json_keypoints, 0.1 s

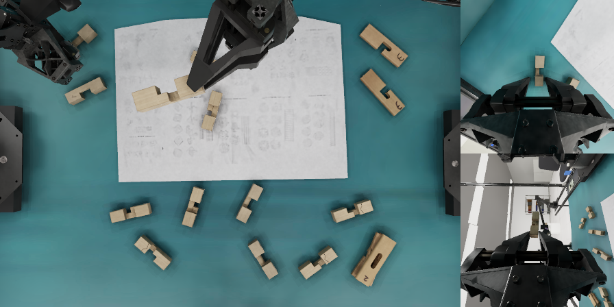R 80 39 314, -72 70 0, -1 -1 -100, 19. L 201 303 18, 18 -18 -97, -71 -70 0, 38. Camera -4 6 698, 2 0 -100, 1 -100 0
{"right": {"points": [165.8, -44.6, 313.8, 79.9, 39.2, 333.0, 79.6, 38.9, 294.2]}, "left": {"points": [179.6, 324.4, 133.7, 180.3, 282.0, 17.7, 221.9, 323.1, 17.7]}}

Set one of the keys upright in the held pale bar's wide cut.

{"right": {"points": [165.8, -44.6, 313.8, 79.8, 39.1, 323.5, 79.6, 38.9, 303.5]}, "left": {"points": [177.1, 324.2, 132.3, 176.2, 281.4, 16.3, 219.5, 322.6, 16.2]}}
